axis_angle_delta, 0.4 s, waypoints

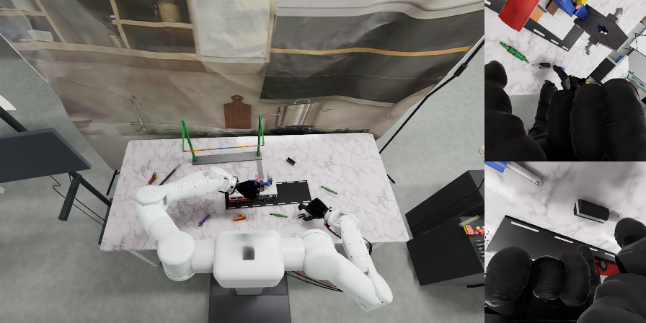R 299 -299 51, -17 56 -81, -97 -23 5, 40, tips -6 -135 202, -12 -174 192, -12 -132 120, 20 -127 119, 24 -145 107. L 359 -58 162, -4 -30 -95, -5 -95 30, 48, tips -25 128 213, -16 181 199, -15 134 118, 3 130 110, 11 131 104. Camera -185 2 1382, 52 1 -85, -2 -100 -2

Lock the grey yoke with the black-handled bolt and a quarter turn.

right position: 1.9 0.9 -1.1; rotation: 0.13 -0.96 0.25 1.3; gripper: 3.0; thumb: 0.4 -0.4 -0.2; index: 0.2 0.4 -0.2; ring: 0.0 0.0 0.0
left position: 0.0 0.0 0.0; rotation: 0.75 0.04 0.66 0.1; gripper: 5.0; thumb: 0.1 0.0 0.0; index: 0.0 0.0 0.0; ring: 0.0 0.0 0.0
